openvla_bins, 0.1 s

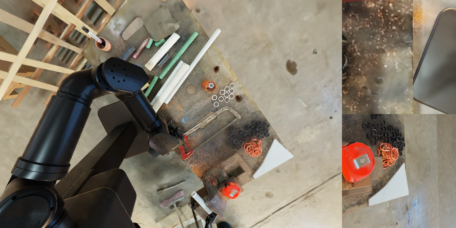R 242 482 686, 67 -62 41, 58 78 22, 107. L 7 62 799, 1 -27 96, -65 -73 -20, 37. Camera 768, 0 27 -96

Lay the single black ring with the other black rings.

128 128 128 128 128 128 255 128 128 128 128 128 128 44
